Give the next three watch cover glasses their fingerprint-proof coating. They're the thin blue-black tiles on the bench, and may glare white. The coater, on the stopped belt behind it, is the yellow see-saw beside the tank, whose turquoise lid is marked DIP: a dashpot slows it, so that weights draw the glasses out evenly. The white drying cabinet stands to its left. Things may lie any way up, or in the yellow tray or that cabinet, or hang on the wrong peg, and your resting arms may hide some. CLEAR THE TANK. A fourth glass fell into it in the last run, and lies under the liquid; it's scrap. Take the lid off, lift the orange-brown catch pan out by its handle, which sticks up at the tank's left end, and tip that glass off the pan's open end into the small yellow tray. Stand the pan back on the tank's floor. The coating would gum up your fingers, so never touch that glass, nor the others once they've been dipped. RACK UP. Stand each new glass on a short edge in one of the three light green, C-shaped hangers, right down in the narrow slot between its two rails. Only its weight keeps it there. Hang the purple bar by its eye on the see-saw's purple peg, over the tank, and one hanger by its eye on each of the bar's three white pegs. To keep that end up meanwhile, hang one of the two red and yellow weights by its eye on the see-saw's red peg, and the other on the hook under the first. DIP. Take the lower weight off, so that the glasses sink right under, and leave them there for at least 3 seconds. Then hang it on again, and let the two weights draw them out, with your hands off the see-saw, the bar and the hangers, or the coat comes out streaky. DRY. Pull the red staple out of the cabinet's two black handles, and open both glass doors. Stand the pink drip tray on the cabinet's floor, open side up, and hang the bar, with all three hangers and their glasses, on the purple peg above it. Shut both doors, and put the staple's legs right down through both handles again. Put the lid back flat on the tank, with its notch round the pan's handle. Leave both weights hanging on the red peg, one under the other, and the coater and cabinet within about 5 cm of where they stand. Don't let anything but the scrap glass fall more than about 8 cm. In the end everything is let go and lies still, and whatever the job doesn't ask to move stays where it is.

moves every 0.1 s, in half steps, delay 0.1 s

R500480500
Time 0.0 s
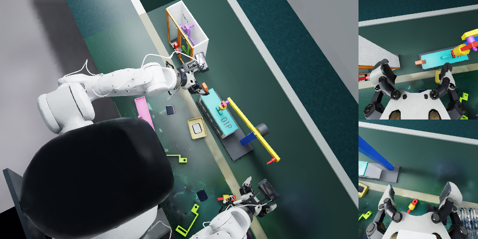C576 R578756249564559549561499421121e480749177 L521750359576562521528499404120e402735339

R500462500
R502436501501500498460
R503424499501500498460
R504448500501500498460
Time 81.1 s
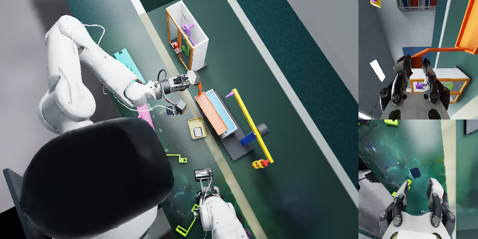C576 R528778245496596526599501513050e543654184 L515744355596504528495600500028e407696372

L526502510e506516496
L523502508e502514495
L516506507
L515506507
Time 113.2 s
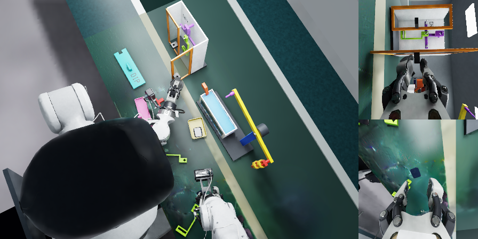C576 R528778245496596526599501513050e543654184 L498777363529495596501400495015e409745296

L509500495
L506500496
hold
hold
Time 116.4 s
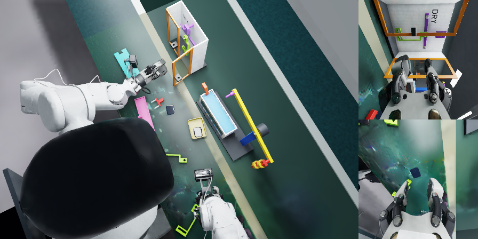C576 R528778245496596526599501513050e543654184 L480774383580497560498400497038e374722329

L507504543502510501500
L508504541500510500500
L506504540502508501500e515506511
L506502531503506499500e514510504
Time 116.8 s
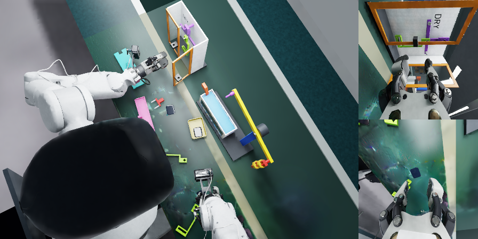C576 R528778245496596526599501513050e543654184 L481776392585497553498400497038e377721336

L503502528501502498500
L503500523502504501500
L504498520
L503500517501504498500
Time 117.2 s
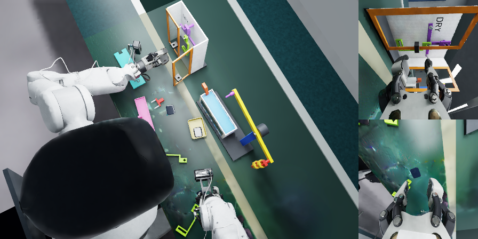C576 R528778245496596526599501513050e543654184 L482777396586497551498400497038e380722337

L504500515
L502502519502502501500e508510497
L503500512e505510494
L500498509
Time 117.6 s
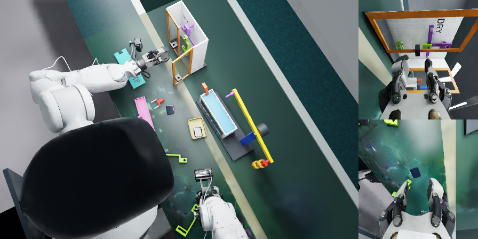C576 R528778245496596526599501513050e543654184 L482777399587496548498400497038e381723338

L501496503
L499496502
hold
hold
hold
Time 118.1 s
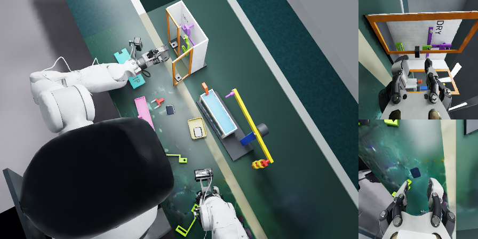C576 R528778245496596526599501513050e543654184 L482777400587496549498400496038e382724338

hold
L512500508
L523500513500502500500
L526500514
L521500512
L512500508
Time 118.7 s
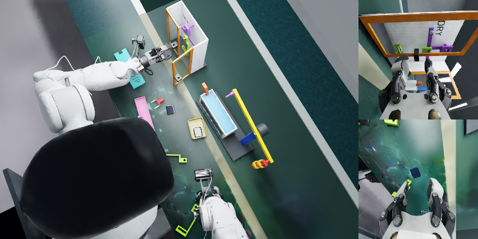C576 R528778245496596526599501513050e543654184 L486776402588496548498400496038e384725339

L511502505
L511504505
L513502506
L515502507
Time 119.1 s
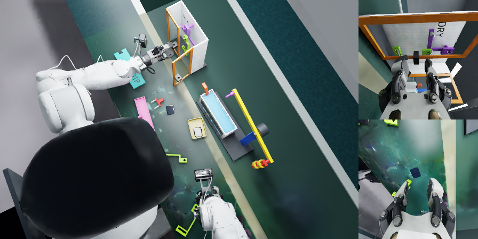C576 R528778245496596526599501513050e543654184 L488776403588496548498400496038e386726340

L513502506
L508502502498502499495
L503504499500502500495
L500504500500500500490e502506492
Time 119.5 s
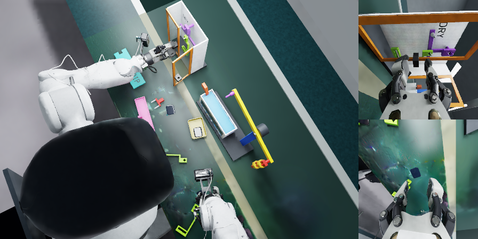C576 R528778245496596526599501513050e543654184 L490776404588496548497400496036e387726340

L500502500500500500490
L499500502500500500490
L499500502500500500490
L500500500500500500490
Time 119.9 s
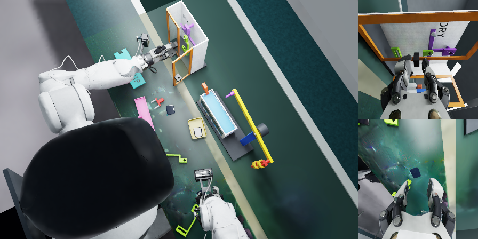C576 R528778245496596526599501513050e543654184 L490777404588496547497400496023e388727339

L500500500500500500490
L500500500500500500491
L500500500500500500493
L500500500500500500495
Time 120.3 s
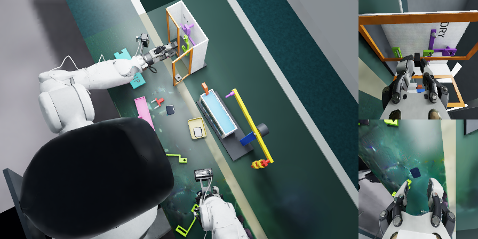C576 R528778245496596526599501513050e543654184 L490777404588496547498400496015e388727340

L500498500500500500495
L500500500500500500505
hold
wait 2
L480500495
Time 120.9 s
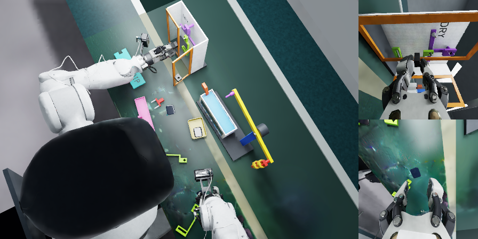C576 R528778245496596526599501513050e543654184 L490777404588496547498400496015e387727339

L458500490
L442500491
L440500497
L463500499
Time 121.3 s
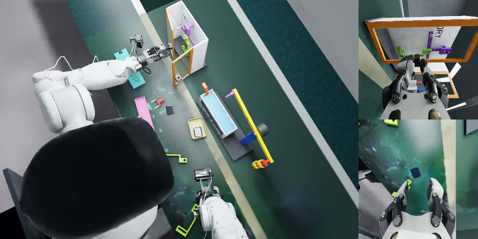C576 R528778245496596526599501513050e543654184 L482777404588496548497400497015e383724338

L471500502e486496487
L469498506e487498485
L465500510
L478500505
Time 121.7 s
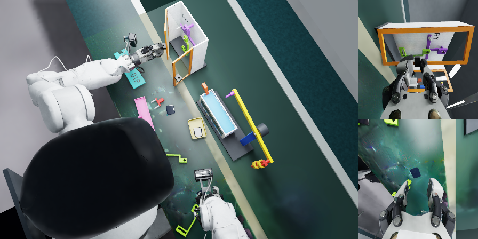C576 R528778245496596526599501513050e543654184 L475777404588497547498400497014e380723336

L483500508
L483500508
L483498508e497504488
L485498509e498506486
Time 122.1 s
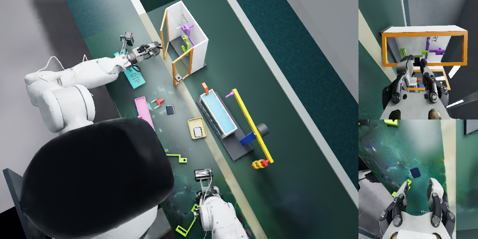C576 R528778245496596526599501513050e543654184 L471777406588496547498400497014e379722336

L484498510
L485500509
L485498509
L490498507
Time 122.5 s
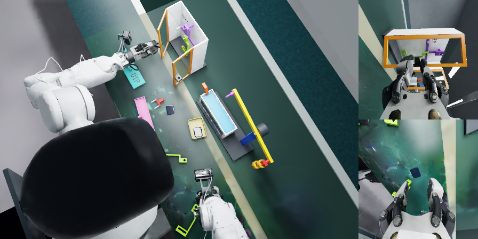C576 R528778245496596526599501513050e543654184 L469777407588496547498400497014e378723335

L495498502
L497498501e500506491
Le500506491
hold
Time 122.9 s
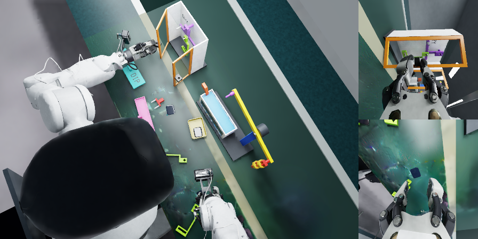C576 R528778245496596526599501513050e543654184 L468777408588497547498400497014e378723334

hold
hold
L500500500500500500526
L500500500500500500526
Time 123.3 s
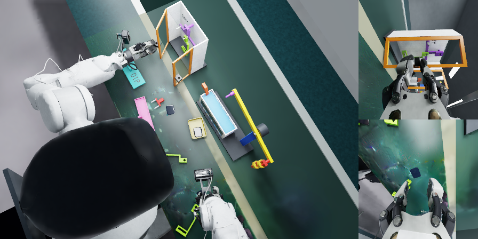C576 R528778245496596526599501513050e543654184 L467777408588496547498400496018e378723334

L500500500500500500517
hold
hold
hold
